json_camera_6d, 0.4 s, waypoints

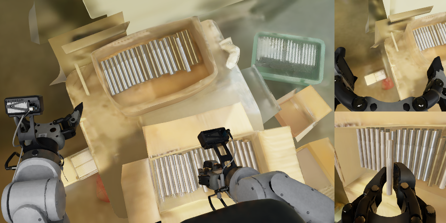R 90 154 1071, -45 -5 89, 88 -16 44, 10. L -258 -11 941, -7 -72 69, 99 -10 -1, 121. Camera 1170, 0 -17 -99
{"right": {"position": [0.090, 0.154, 1.071], "rotation": [-0.117, -0.986, -0.114, 0.884, -0.156, 0.440], "gripper": 0.010}, "left": {"position": [-0.258, -0.011, 0.941], "rotation": [-0.077, -0.690, -0.720, 0.995, -0.102, -0.008], "gripper": 0.121}}

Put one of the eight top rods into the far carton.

{"right": {"position": [0.042, 0.078, 1.035], "rotation": [-0.166, -0.976, -0.144, 0.888, -0.211, 0.408], "gripper": 0.000}, "left": {"position": [-0.258, -0.011, 0.941], "rotation": [-0.077, -0.690, -0.720, 0.995, -0.102, -0.008], "gripper": 0.121}}
